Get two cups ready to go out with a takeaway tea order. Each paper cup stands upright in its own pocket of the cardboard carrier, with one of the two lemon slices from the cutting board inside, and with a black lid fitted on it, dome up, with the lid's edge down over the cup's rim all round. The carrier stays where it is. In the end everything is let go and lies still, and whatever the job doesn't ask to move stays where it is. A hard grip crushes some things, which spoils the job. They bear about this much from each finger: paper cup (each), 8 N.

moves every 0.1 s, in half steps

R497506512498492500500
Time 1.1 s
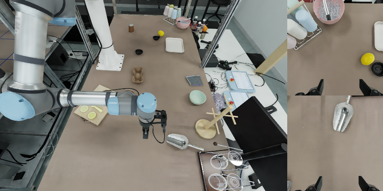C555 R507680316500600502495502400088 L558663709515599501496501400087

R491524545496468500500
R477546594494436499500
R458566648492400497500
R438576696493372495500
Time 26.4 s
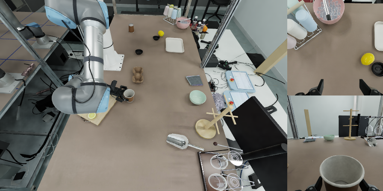C555 R479716400594531483482501402088 L558663709515599501496501400087

R509500495
R509500495
R508498497
R508498497
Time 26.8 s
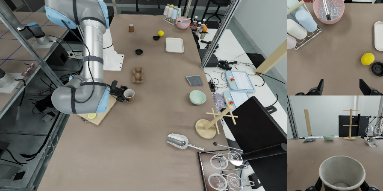C555 R480716400594531483482501402088 L558663709515599501496501400087

R508498497
R506500497
R504500497
R502500496
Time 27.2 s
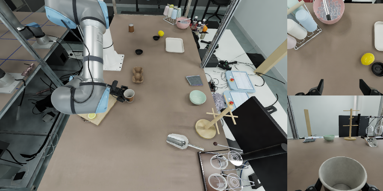C555 R481716400594531483482501402088 L558663709515599501496501400087

R500500496
hold
hold
hold
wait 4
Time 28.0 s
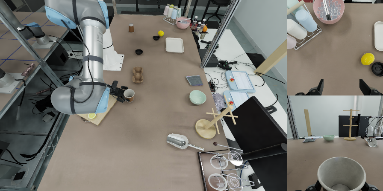C555 R481716399594531483482500402088 L558663709515599501496501400087

R500498500500500500490
R500498500500500500490
R500492500500500500490
R500484500
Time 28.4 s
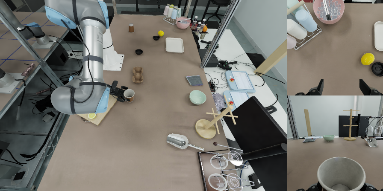C555 R481716399594531483482500402080 L558663709515599501496501400087

R500474500
R500464500
R500468500
R500464500
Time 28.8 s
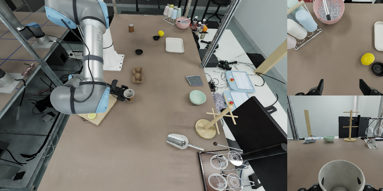C555 R481712399594531483482500402078 L558663709515599501496501400087

R500460500
R500456500
R500452500
R500456500
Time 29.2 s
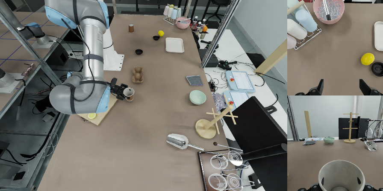C555 R481707399594531483482500402078 L558663709515599501496501400087

R500454500
R500454500
R500452500
R500450500
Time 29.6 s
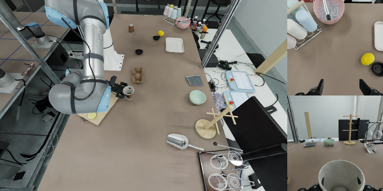C555 R481702399594531483482500402078 L558663709515599501496501400087

R502450500
R502450500
R502460500
R500472500
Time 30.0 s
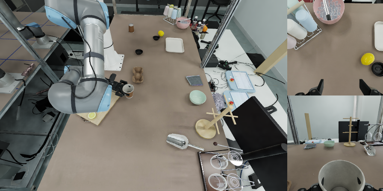C555 R481696399594531483482500402078 L558663709515599501496501400087

R500484500
R500492502
R500496502
hold
